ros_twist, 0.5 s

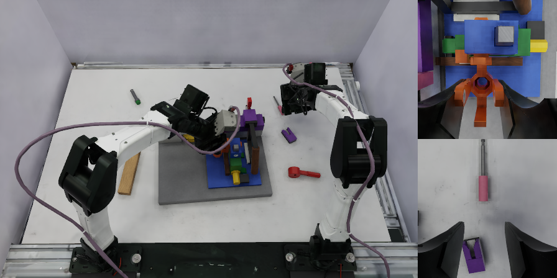R 489 -279 76, 60 18 -78, 26 -97 -2, 50. L 312 -19 125, 5 -72 -69, -100 -6 -1, 40. Camera -168 9 954, 52 0 -86, -1 -100 0

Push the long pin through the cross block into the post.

right_twist: {linear: {x: 0.022, y: 0.007, z: -0.020}, angular: {x: 0.00, y: 0.00, z: 0.01}}
right_gripper: {position: 0.050}
left_twist: {linear: {x: 0.000, y: 0.000, z: 0.000}, angular: {x: 0.00, y: 0.00, z: 0.00}}
left_gripper: {position: 0.000}
